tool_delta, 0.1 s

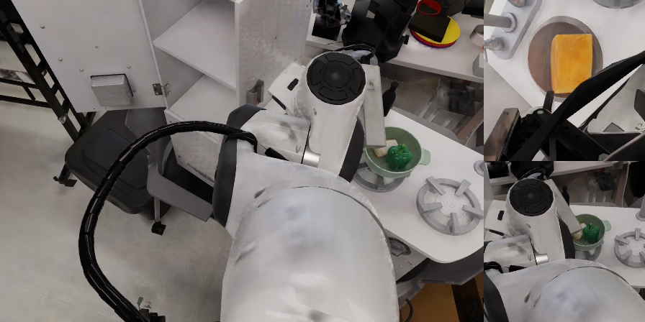R 142 664 459, 9 92 38, 4 38 -92, 81. Camera 1064, 0 86 51, 100 0 0

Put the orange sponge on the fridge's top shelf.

R510480527498490498499
